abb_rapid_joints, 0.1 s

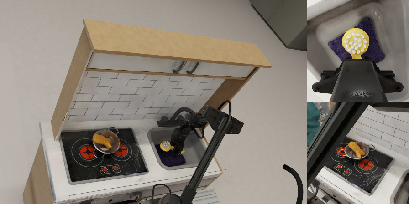R joints -35 40 12 -10 39 -97, 281 -219 53, -6 -11 -99, 94 -33 -2, 24. Camera -204 498 912, 54 -53 -65, -33 -84 42
MoveAbsJ [-34.8,39.6,11.7,-10.3,38.7,-97.5], vmax, fine, tool0;
g_MoveTo 23.7;

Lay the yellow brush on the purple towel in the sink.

MoveAbsJ [-35.0,42.5,10.8,-12.7,36.8,-95.5], vmax, fine, tool0;
g_MoveTo 0.0;
